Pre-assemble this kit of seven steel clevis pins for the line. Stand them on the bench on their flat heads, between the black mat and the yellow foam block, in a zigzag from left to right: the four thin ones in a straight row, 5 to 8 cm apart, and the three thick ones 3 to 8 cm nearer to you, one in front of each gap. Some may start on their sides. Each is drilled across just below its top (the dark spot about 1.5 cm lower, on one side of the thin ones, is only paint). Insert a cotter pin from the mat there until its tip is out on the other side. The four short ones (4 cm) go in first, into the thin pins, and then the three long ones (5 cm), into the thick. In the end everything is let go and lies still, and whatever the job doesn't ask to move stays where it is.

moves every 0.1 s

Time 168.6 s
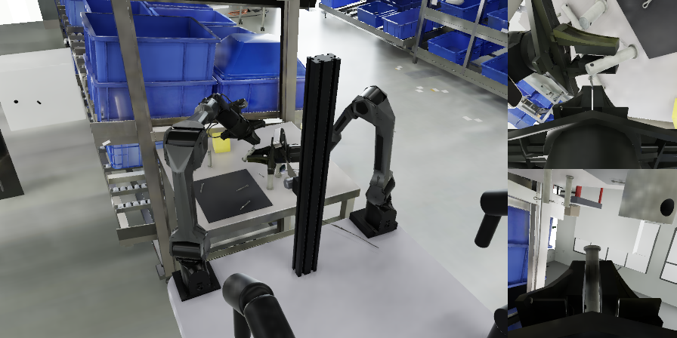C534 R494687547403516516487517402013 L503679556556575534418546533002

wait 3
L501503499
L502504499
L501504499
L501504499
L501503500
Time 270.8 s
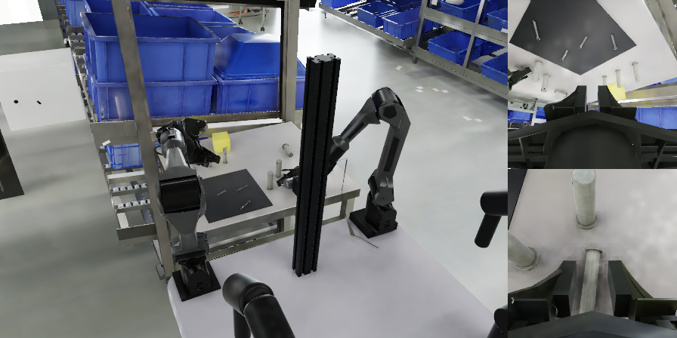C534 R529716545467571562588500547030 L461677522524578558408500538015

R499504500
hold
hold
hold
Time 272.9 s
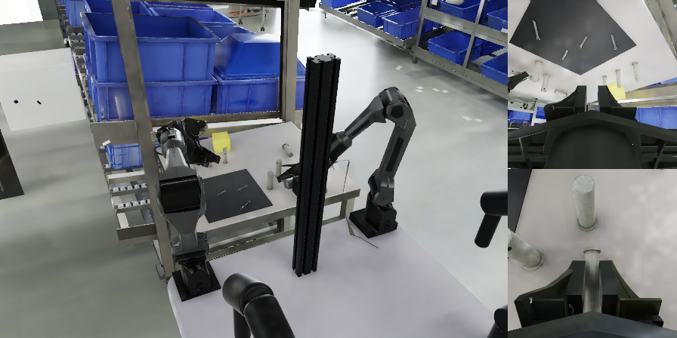C534 R529710545467573560589502546013 L461677522524578558408500538015

R493443506500506511490
R492445508497510519490
R490448509494512525490
R486456511491516530490
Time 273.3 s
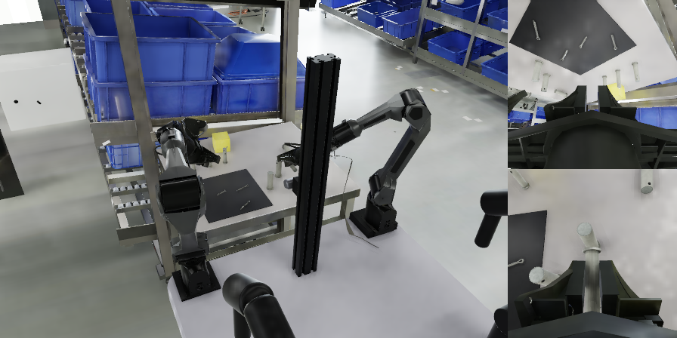C534 R529696547462570561592521533013 L461677522524578558408500538015

R483461511489518533490
R478470512486519534490
R476475512485520534490
R474479513483520534490
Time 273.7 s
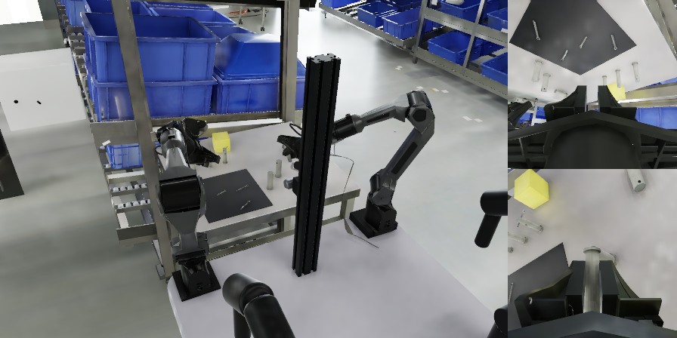C534 R526690552458566562585553502013 L461677522524578558408500538015

R474483514482520533490
R474486515482520532490
R473486515482520532490
R474485515481520532490
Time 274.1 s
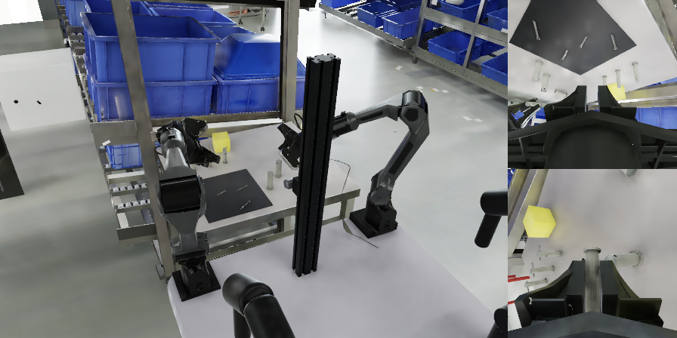C534 R523690558456566561561572467013 L461677522524578558408500538015

R474485516481520533490
R475485516480520533490
R475484516480520534490
R476483517480519534490
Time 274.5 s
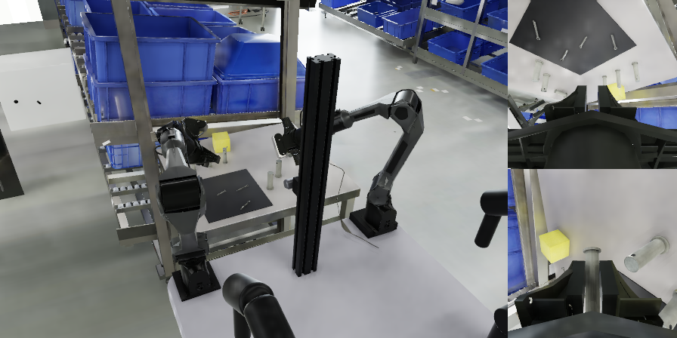C534 R520690564455565561529575441013 L461677522524578558408500538015

R476482517480519534490
R477482518479519534490
R478481518479519534490
R479480518479519534490
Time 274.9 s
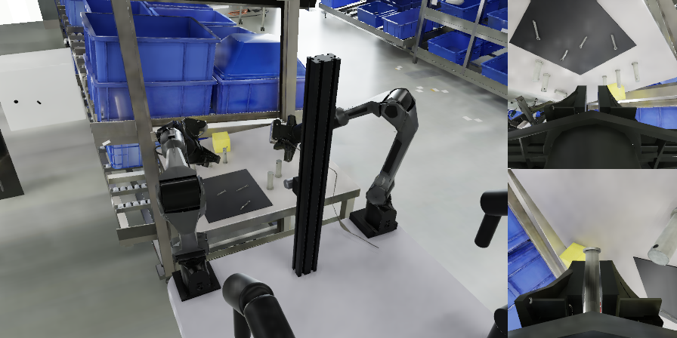C534 R519691571452565559488562423013 L461677522524578558408500538015

R480480518478519535490
R480481519478519535490
R481482519478519535490
R481488517479517531490
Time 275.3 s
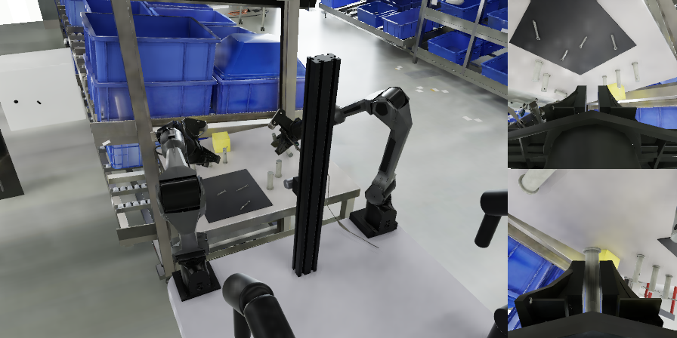C534 R519694579450566557448530420013 L461677522524578558408500538015

R481494516480515528490
R481499512485510521490
R481501509488506517490
R480496504493502513490
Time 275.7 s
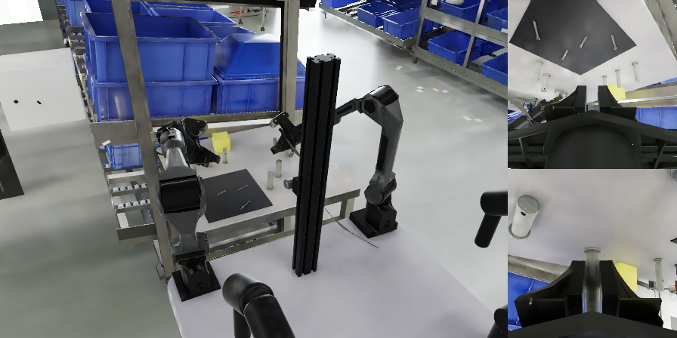C534 R519702583452570553433510427013 L461677522524578558408500538015

R479491502497499511490
R479482501500496510490
R479476501502495510490
R479473501503495511490
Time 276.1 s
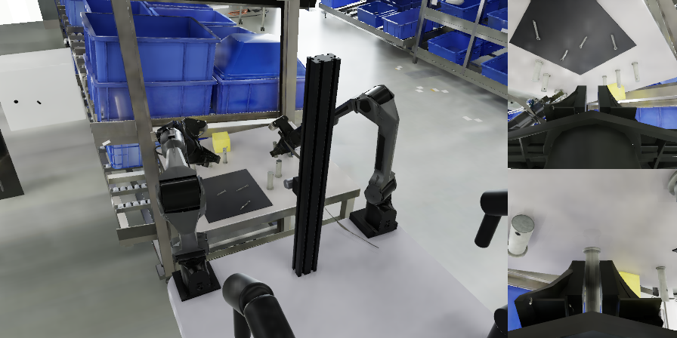C534 R519706583453572551431506428013 L461677522524578558408500538015

R480473501503496511490
R480473501503496511490
R480473501503496510490
R484477500502496509490
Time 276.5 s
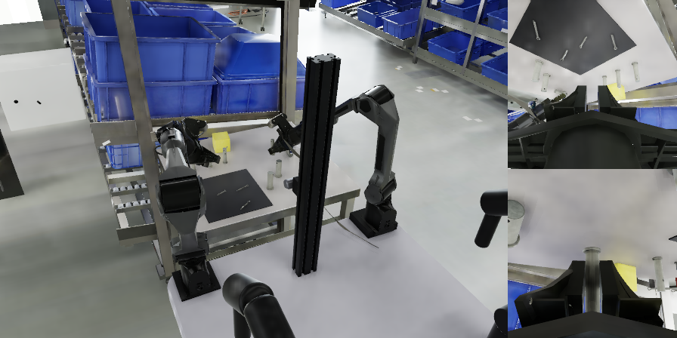C534 R516703583449569551432503427013 L461677522524578558408500538015

R490483500501498506490
R494489499501499504490
R497494500
R499497500
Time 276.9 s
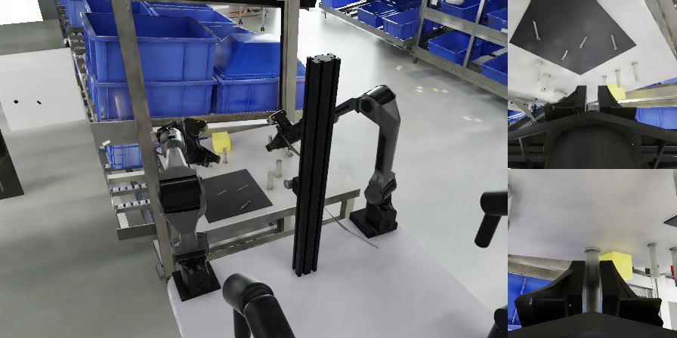C534 R514700583445567551433501426013 L461677522524578558408500538015

hold
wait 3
L504505504500503499500
L507510509499507499500
L515523518500513499500
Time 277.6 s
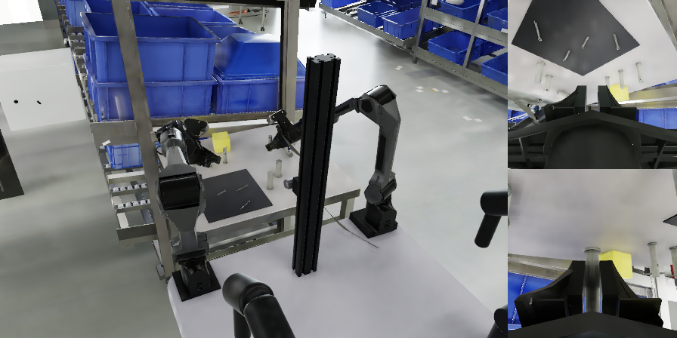C534 R514700583445566551433501426013 L463679523527578557409501542015

L521533525500518499500
L527548530501522499500
L531559531501525498500
L528560524501522499500
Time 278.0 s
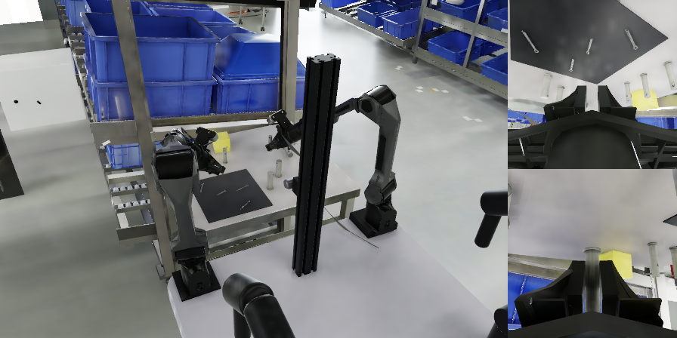C534 R514700583445566551433501426013 L470695534541577549422502562015

L524556517501518500500
L518541507501513500500
L515530501501510500500
L512514496500507499500
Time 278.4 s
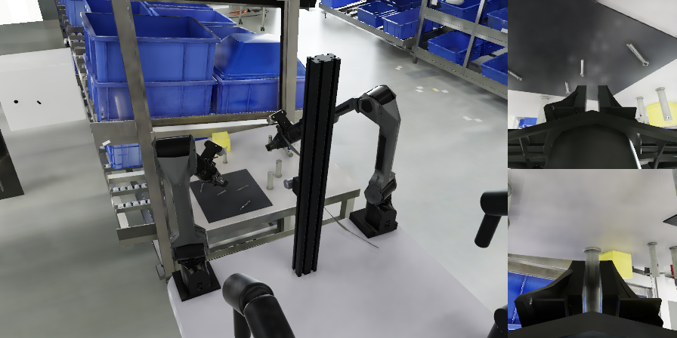C534 R514700583445566551433501426013 L473709539544578545429498571015

L512505492499506498500
L511499490499504498500
L511498490499504497500
L511497490499504497500
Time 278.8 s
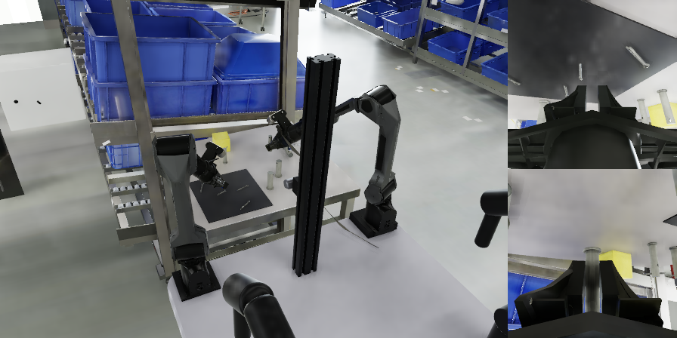C534 R514700583445566551433501426013 L473711540544578545430498571015

L511497489498504497500
L510497490498503497500
L508497492499503498500
L505497495
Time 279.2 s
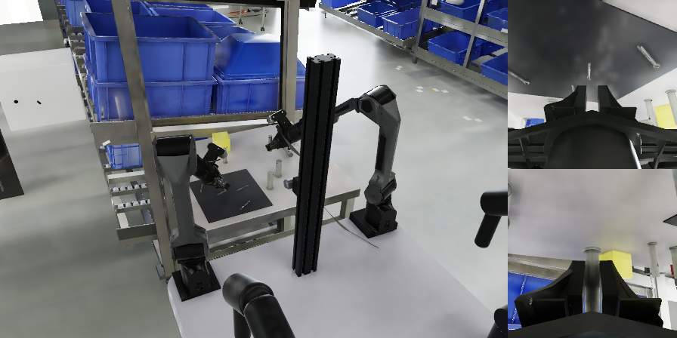C534 R514700583445566551433501426013 L475710538546577543432500573015

L502498497
hold
hold
hold
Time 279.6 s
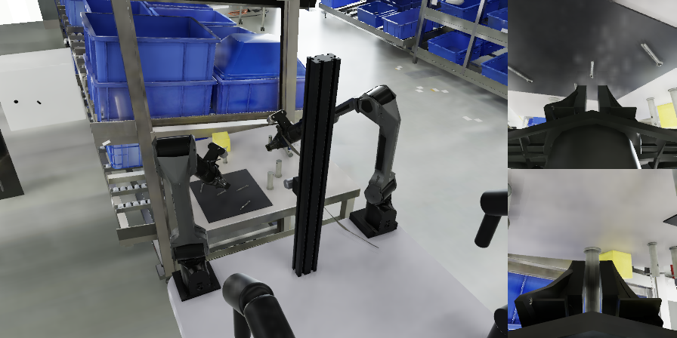C534 R514700583445566551433501426013 L476710537547577543433500574015

hold
L499503500
L500506500
L499511501
L499515502
L498517503
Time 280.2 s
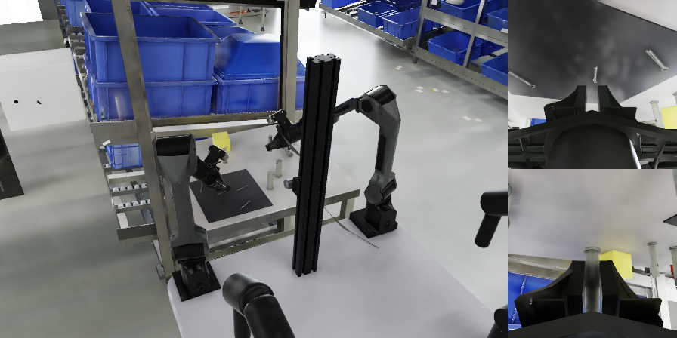C534 R514700583445566551433501426013 L477712536548577542434500575015

L497516504
L497513504
L497510503
L497507502
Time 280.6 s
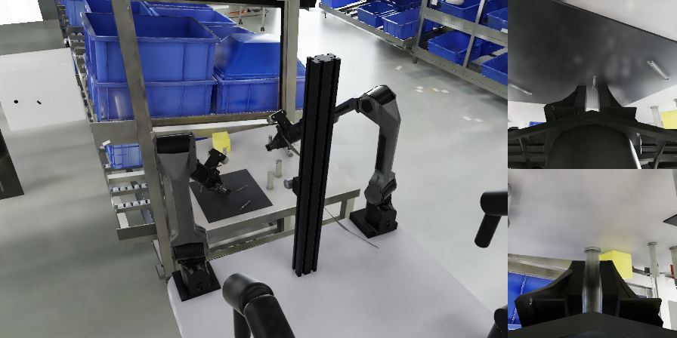C534 R514700583445566551433501426013 L477715537548577543433500575015

L497505502
L497505502
L497505501
L497505501
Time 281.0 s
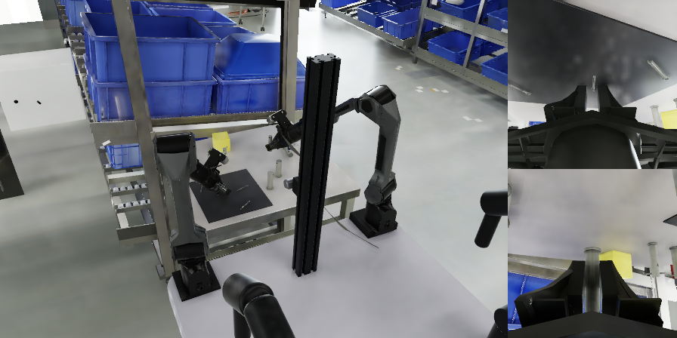C534 R514700583445566551433501426013 L477715537548577543433500574015

L497505501
L497504501
L497504500
L497504500
L497504500
L498504500
L498504500
L498504500
L497504500
L497504500
L498504500
L498504500
L498504500
L497504500
L498504500500499501500
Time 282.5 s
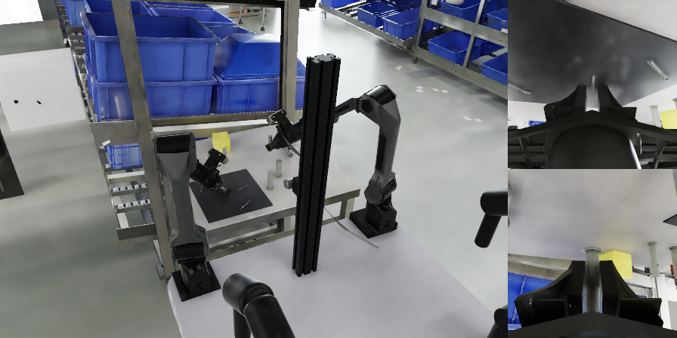C534 R514700583445566551433501426013 L477715537548576543433500574015

L498504500501499502500
L498504500
L498504498
L499504498
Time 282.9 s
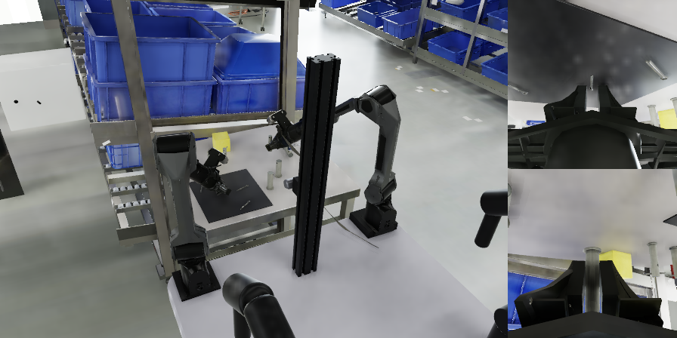C534 R514700583445566551433501426013 L476715538548576545432499573015

L499504498
L499504498
L499504498
L499504498
L499504497
L499504497499501502495
L499504497499501502495
L498504498499500502493
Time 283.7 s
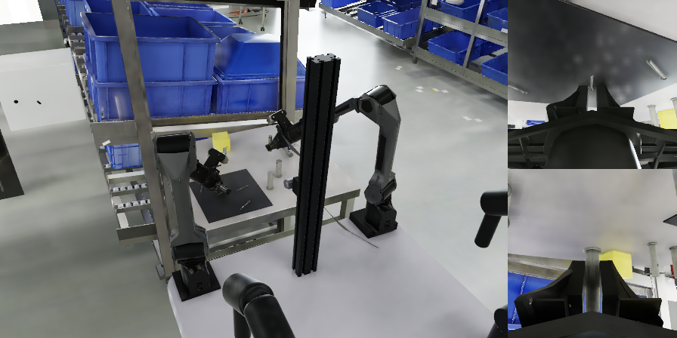C534 R514700583445566551433501426013 L476715538547576545432500573009

L498504498499500502494
L499504498500501502495
L499504497
L499504497
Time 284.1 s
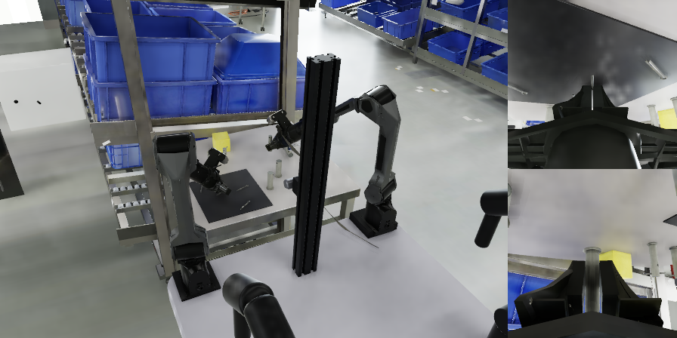C534 R514700583445566551433501426013 L476715538547576545432499573001

L499504497
L499504497
L499503497499500501505
L499503497
R499500498500499500490 L500497499
R499499496 L500492501499499500500
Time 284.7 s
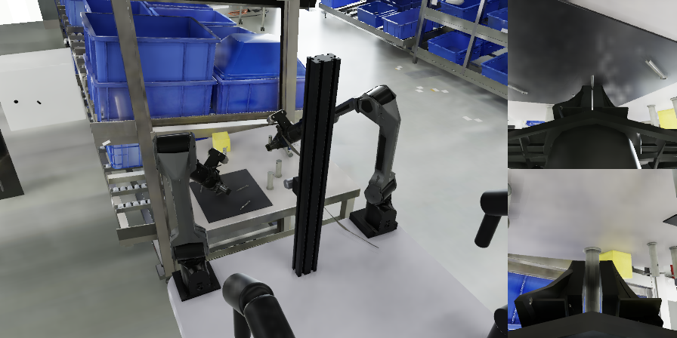C534 R514700583445566551433501426013 L476715538547576545432500573001

R495497485499495504490 L505480509498496496500
R491496474497491507490 L510468517497494492500
R488492456497486512490 L520451529495489486500
R485488443496482517490 L528441536494487480500
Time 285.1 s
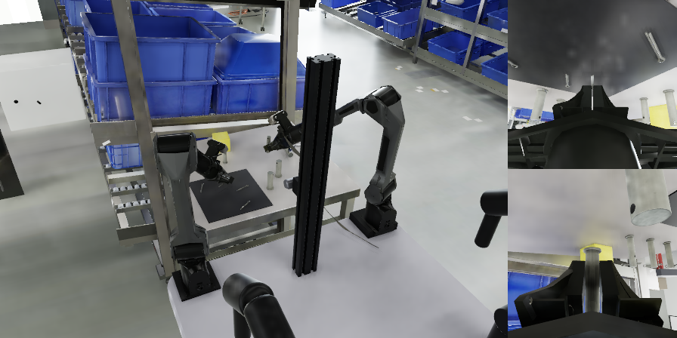C534 R511697575435562544440494420013 L479707544549575545425509565002

R486483437498480521490 L534435536491485477500
R487479434499480525490 L537434535488484475500
R487477443503485527490 L538433530486484475500
R486475452505489528490 L538432526485484475500
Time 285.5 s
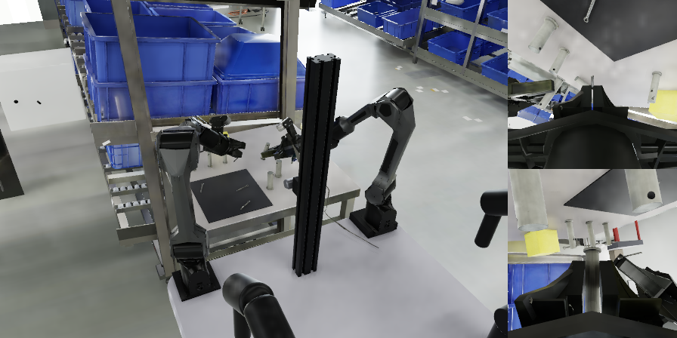C534 R507691555415543529460483410013 L489689557558568545420538546002

R481478469509497526490 L535439518487486479500
R477480480511503523490 L532446512489488482500
R473488488512508517490 L526461505493491487500
R472496491512511511490 L521472501497494490500
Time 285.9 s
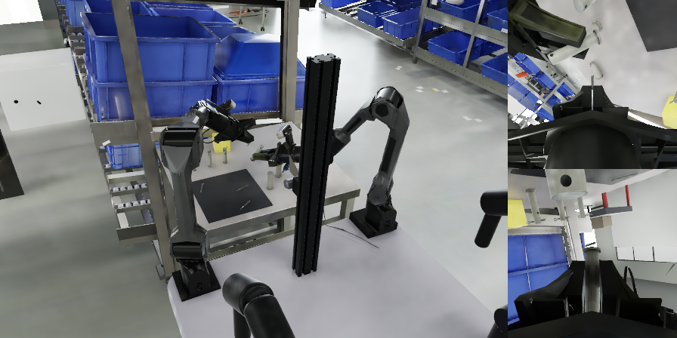C534 R499687546408523533464485408013 L498679560564565541423558528002

R478500494511511507490 L516483497501496494500
R483499496510510505490 L513489496504498496500
R490495499508506505490 L511492496505498497500
R494494500507504504490 L509490497506498498500
